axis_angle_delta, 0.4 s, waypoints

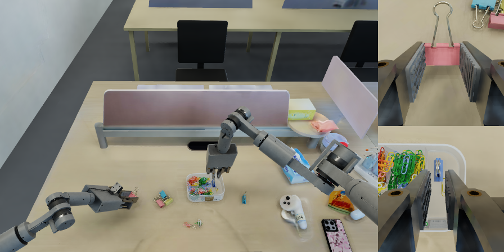R 593 -115 87, 25 2 -97, 6 -100 0, 13. L 519 210 48, 52 -48 -71, -69 -72 -2, 31. Camera -91 15 918, 76 -2 -65, -2 -100 1

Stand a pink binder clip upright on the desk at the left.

right position: 0.0 0.0 0.0; rotation: -0.31 0.02 0.95 0.1; gripper: 1.4
left position: 0.0 2.6 -1.3; rotation: -0.70 -0.71 0.04 27.2; gripper: 2.6
